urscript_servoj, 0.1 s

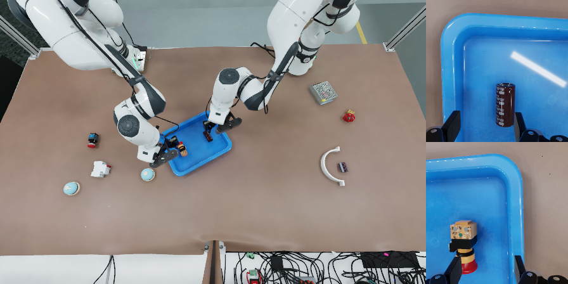R joints 6 35 24 -104 -6 135 3, 557 -194 85, -8 13 -99, 47 -87 -16, 60. L joints -43 31 -7 -111 7 152 -83, 444 20 87, 11 -16 -98, 48 -86 20, 60. Camera 824 30 938, -34 -2 -94, 0 100 -2
servoj([0.0963, 0.6062, 0.4227, -1.8067, -0.1115, 2.3627, 0.0535]) # right
rq_move(80) # right
servoj([-0.7448, 0.5359, -0.1290, -1.9332, 0.1212, 2.6590, -1.4475]) # left
rq_move(81) # left

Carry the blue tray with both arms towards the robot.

servoj([-0.0266, 0.6337, 0.4720, -1.7993, -0.0172, 2.3512, -0.1072]) # right
rq_move(81) # right
servoj([-0.6577, 0.4173, -0.1885, -2.1762, 0.0598, 2.8352, -1.3655]) # left
